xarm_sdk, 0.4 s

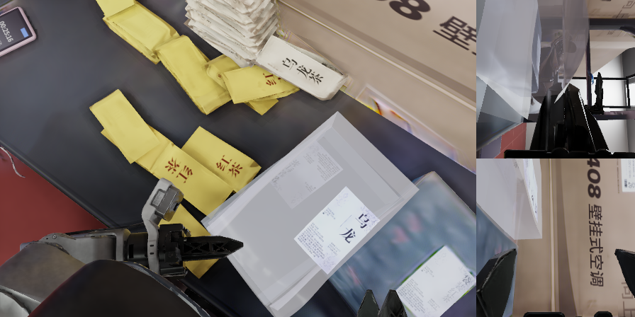R 189 -149 158, 87 49 -1, 0 1 100, 82. L 144 24 118, 64 -77 0, 1 0 100, 2. Camera 103 -12 697, 23 17 -96, 59 -81 0
right.set_servo_cartesian([189.4, -148.8, 157.6, 90.4, 0.3, 119.3])
right.set_gripper_position(850)
left.set_servo_cartesian([144.1, 24.3, 118.1, 90.1, 0.4, 39.8])
left.set_gripper_position(19)

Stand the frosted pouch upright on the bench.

right.set_servo_cartesian([189.5, -149.1, 158.8, 89.9, 1.4, 120.6])
left.set_servo_cartesian([144.5, 23.5, 124.7, 88.4, -1.7, 39.7])
left.set_gripper_position(0)
